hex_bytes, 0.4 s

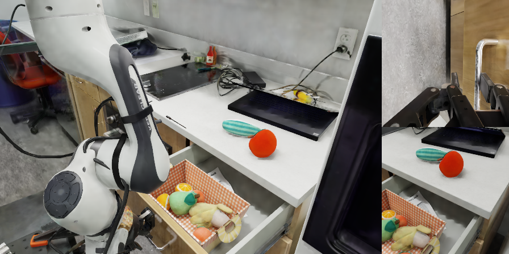R -121 604 453, 22 88 41, 68 -44 59, 33. Camera 695, 0 51 86, 100 0 0

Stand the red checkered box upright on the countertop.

7E78A1554800800800A1D
